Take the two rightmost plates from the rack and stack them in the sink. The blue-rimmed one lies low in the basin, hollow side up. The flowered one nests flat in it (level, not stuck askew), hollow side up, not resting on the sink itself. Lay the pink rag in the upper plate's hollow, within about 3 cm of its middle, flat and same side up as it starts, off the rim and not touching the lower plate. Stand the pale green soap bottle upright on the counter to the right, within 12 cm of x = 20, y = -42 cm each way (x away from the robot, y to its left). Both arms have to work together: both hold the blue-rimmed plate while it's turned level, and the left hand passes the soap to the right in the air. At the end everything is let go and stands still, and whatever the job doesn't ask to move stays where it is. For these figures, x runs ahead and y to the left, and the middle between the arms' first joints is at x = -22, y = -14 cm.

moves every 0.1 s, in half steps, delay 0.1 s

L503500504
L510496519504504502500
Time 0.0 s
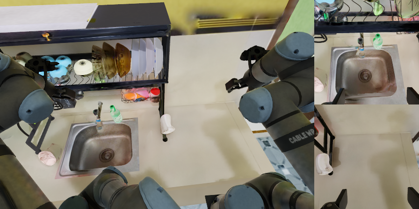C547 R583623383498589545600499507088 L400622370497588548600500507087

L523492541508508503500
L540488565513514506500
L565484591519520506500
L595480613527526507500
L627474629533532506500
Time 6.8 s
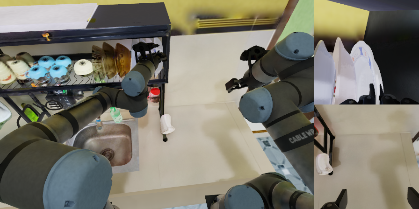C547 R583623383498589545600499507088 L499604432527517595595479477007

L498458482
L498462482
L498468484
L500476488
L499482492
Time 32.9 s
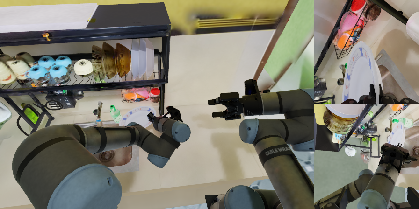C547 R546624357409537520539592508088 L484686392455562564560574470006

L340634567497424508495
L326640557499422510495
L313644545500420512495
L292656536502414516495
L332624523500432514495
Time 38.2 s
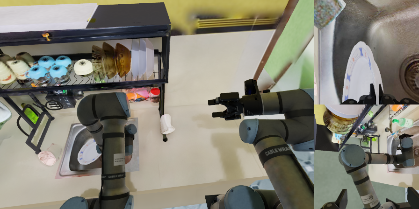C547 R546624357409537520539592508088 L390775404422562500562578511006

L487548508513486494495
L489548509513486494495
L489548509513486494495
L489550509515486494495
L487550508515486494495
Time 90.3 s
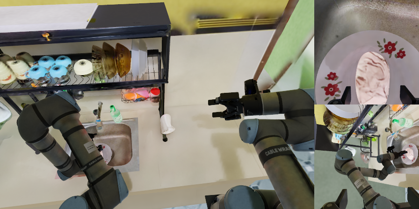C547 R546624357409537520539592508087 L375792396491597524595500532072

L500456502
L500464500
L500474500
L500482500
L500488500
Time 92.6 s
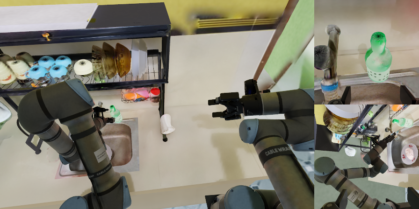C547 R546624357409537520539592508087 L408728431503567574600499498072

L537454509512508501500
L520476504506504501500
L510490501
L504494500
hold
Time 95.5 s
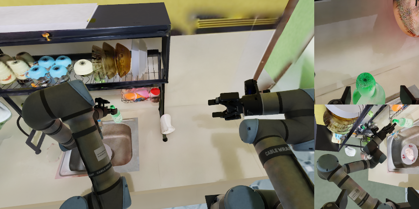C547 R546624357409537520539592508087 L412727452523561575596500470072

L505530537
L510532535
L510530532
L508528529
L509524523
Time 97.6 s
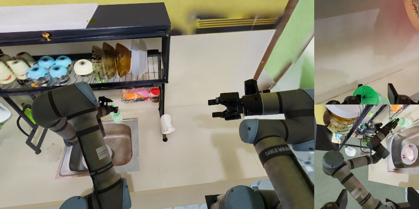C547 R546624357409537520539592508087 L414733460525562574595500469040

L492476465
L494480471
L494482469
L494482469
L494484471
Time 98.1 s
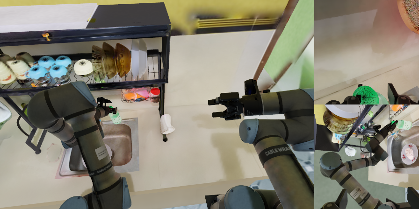C547 R546624357409537520539592508087 L414731455525562574595500469040

L494484471
L495484473
L495484475
L495486479
L495486479
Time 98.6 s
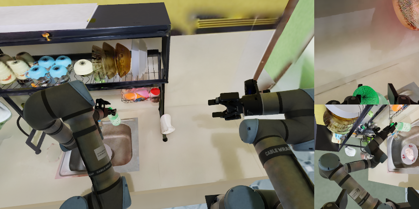C547 R546624357409537520539592508087 L413730451525562574595500469040

L494486481
L496486481
L496488483
L496488483
L496488485
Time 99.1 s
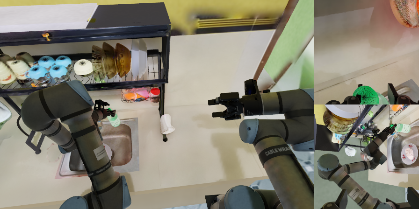C547 R546624357409537520539592508087 L413730448525562574595500469040

L498488488
L497488490
L497488490
L497490492
L497490492
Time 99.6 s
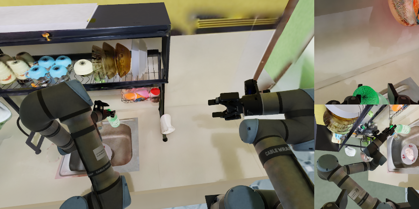C547 R546624357409537520539592508087 L412729446525562574595500469040

L497490492
L497490492
L497490492
L497488492
L497490494
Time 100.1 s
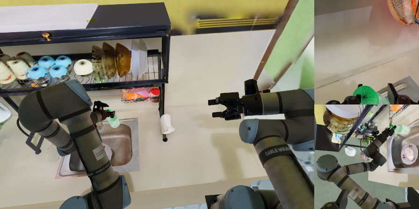C547 R546624357409537520539592508087 L412729445525562574595500469040

L497490494
L497490494
L497490494
L497490494
L499490494
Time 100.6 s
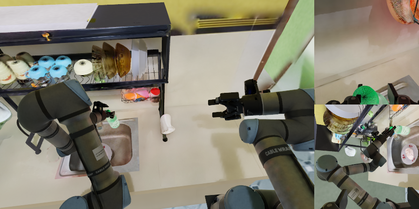C547 R546624357409537520539592508087 L412729444525562574595500469040

L499490496
L498490498
L498490500
L498490500
L498492500
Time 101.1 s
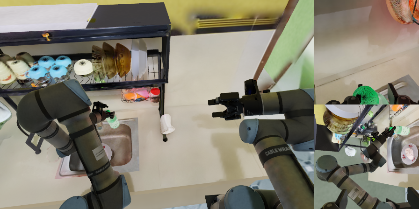C547 R546624357409537520539592508087 L412728443525562574595500469040

L500494500
hold
hold
hold
hold
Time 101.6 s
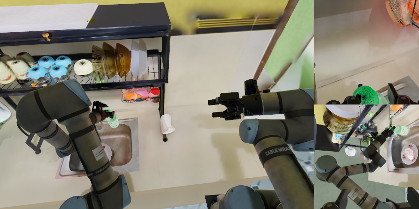C547 R546624357409537520539592508087 L412727443525561575595500469040

hold
L508498497498502500490
L530484488498510502490
L562464469496520503490
L604440444493534505490
L646416415491548505490
L682400384491560505490
L711390347491570505490
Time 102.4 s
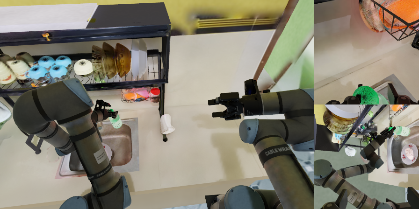C547 R546624357409537520539592508087 L420722439531563571592501460040

L669414372494556503490
L683414344496560501490
L692418318498562500490
L654438350498550498490
L665438321500556496490
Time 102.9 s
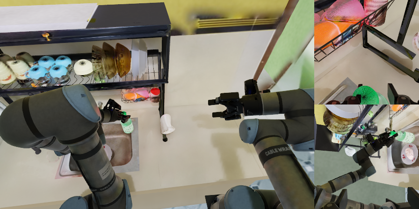C547 R546624357409537520539592508087 L447707419550567556574501433040

L668444301501558494490
L633458337500546496490
L637462322503548494490
L630470317503546492490
L626476316505546493490
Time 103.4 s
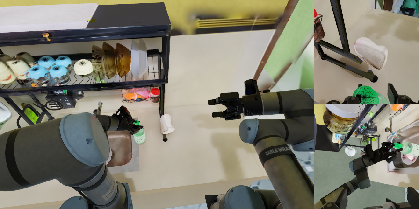C547 R546624357409537520539592508087 L473698390565565539551500414040

L610482330505542493490
L583488367503532492490
L556494410503522494490
L533498446500512496490
L518500472500506498490
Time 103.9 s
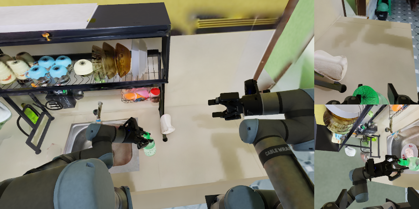C547 R546624357409537520539592508087 L488695368574562527534500406040

L508500485
L505500493
L502500496
hold
hold
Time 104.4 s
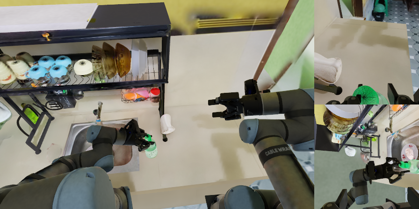C547 R546624357409537520539592508087 L489695365575561526532500405040

R498504504502498498500
R492516515509494495500
R482536530517486492500
R468562548530476488500
R452590564542464483500
R434618576555454481500
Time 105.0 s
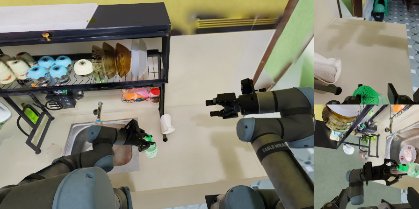C547 R544627361409538518541590516087 L489695365575561525532500405040

R415644580565446478500
R400666578575438477500
R385686568583432478500
R374702553587426479500
R367714534591422481500
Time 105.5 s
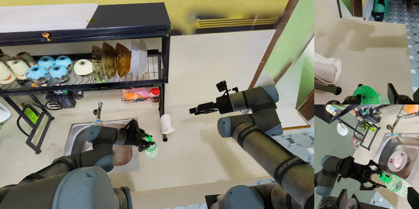C547 R531649372410544506540573556087 L489695365575561525532500405040

R366718511591420483500
R368716492588420487500
R376708474586422491500
R390692460579426494500
R405674452571432497500
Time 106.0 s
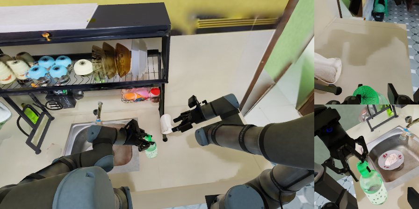C547 R511680375415552492513534593087 L489695365575561525532500405040

R422648450563440498500
R439620452551450498500
R458588463536464499500
R473556474524476499500
R486532484514486500500
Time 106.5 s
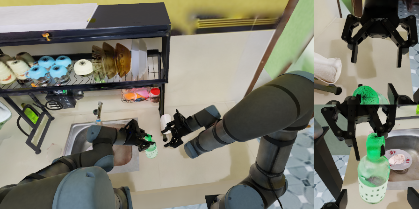C547 R500701368419557485484505599087 L489695365575561525532500405040

R493518491506492501500
R497510496
R498506498
hold
hold
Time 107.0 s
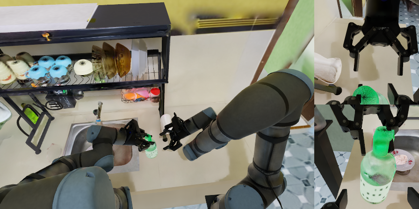C547 R499705367420557483480501598087 L489695365575561525532500405040

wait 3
R498500500
R494502499
R486508498
R480514498
R472518497
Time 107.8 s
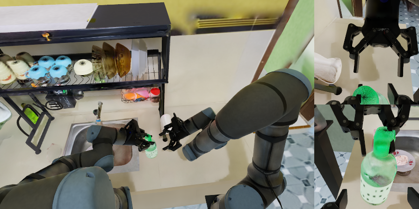C547 R498705366420557483479501598087 L489695365575561525532500405040

R468522494
R465524494
R465524494
R472520495
R474520495
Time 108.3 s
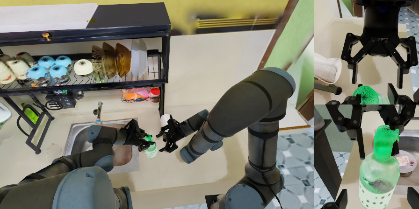C547 R493708366420557483479501598087 L489695365575561525532500405040

R476518495
R476518495
R478518495
R478518497
R480516498
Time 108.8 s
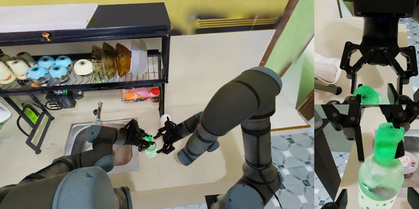C547 R489711365420557483479501598087 L489695365575561525532500405040

R482514498
R484514498
R484512496
R486512496
R488510497
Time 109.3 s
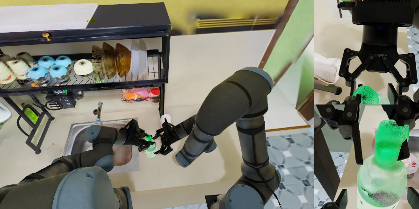C547 R487713364420557483479501598087 L489695365575561525532500405040

R490510499
R490508499
R492508499
R494506499
R494506499
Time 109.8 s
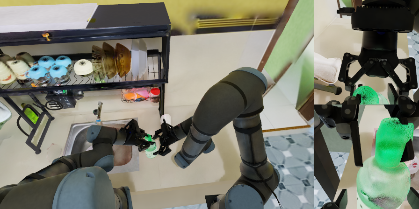C547 R485714364420557483479501598087 L489695365575561525532500405040

R494506499
R494506499
R494506499
R494506499
R494506499
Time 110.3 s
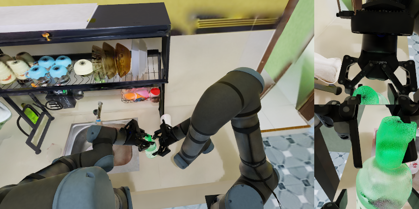C547 R484715364420557483479501598087 L489695365575561525532500405040

R494506499
R494506499
R496504500
R496504500
R496504500
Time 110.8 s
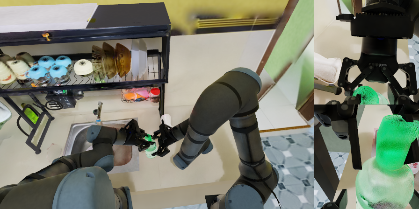C547 R483715363420557483479501598087 L489695365575561525532500405039

R496504500500502498460
R498504500500502498460
R498502500500502498460
hold
R502502500500500500460
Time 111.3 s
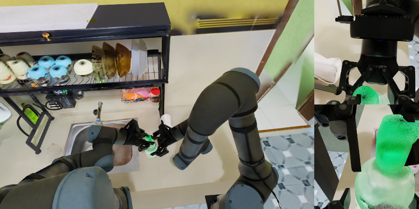C547 R482716363420557483480500598074 L489695365575561525532500405039

R502502500500500500460
R502500500500500500460
R502500500500500500460 L500500500500500500523
L500500500500500500523
L498498500500500500523
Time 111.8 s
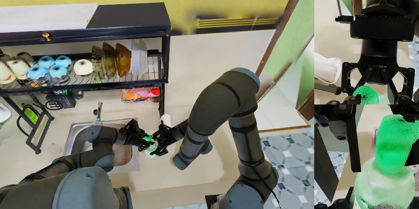C547 R482716363420558483480500598069 L489695365575562525532500405039

L498496498500500500523
L492490497500500500516
L486484496
L481476494
L475470493
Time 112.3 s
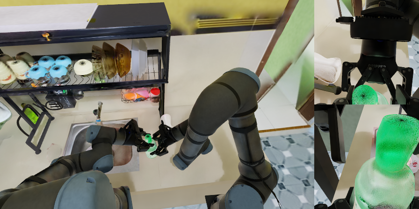C547 R483716363420558483480501598069 L489694365575561525532500405062

L473468493
L471466490
L471466490
L473466491
L477470493
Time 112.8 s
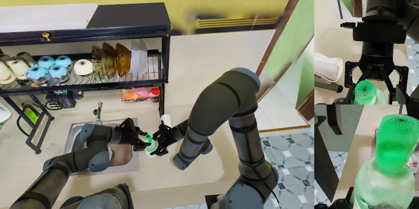C547 R483716363420558483480501598069 L485690363575561525532500405062

L480476496
L486484496
L492490499
L494494499
L496498500
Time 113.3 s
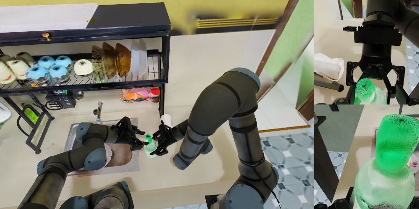C547 R483716363420558483480501598069 L482686363575561525532500405062

hold
hold
hold
hold
hold
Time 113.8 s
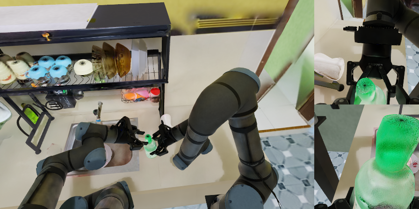C547 R483716363420557483480501598069 L482686362575561525532500405062

R507506509500504500490
R528522532500514500490
R564546565500528498490
R611574597500546498490
R658598621500564498490
R705614633500578498490
R673594602500564498490
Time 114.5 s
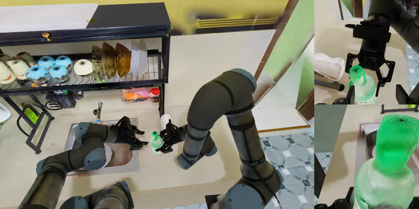C547 R494723374418558498497500600069 L482686363575562525532500405062

R700596594500570498490
R720596578500576498490
R680576557500562500490
R700576545500568500490
R706570528500570502490
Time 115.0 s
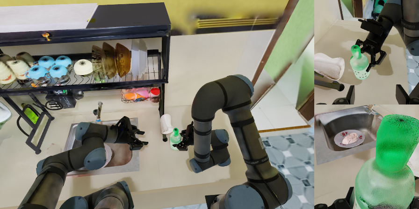C547 R520736388423558525530499595069 L482686363575562525532500405062

R710566514500570502490
R693558502500564502490
R654544493500550502490
R602528491500534502490
R562518492498520500490
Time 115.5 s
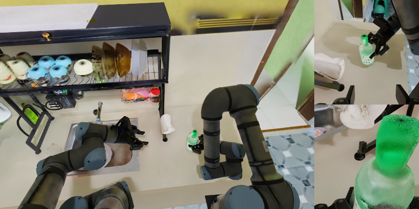C547 R551746392436557551562500578069 L482686363575561525532500405062

R533510494498512500490
R517506496
R508504497
R504502497
R502502498
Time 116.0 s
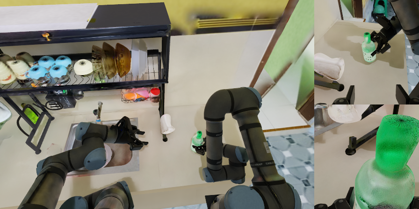C547 R557748391440557555567500574069 L482686363575561525532500405062

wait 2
R498504500
R498508500
R498516500
R498524502
R498528502
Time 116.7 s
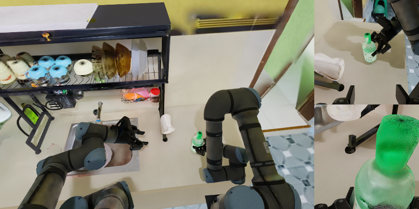C547 R557749391440558555568500573069 L482686363575561525532500405062

R498528502
R498526502
R498522502
R498516502
R498512502
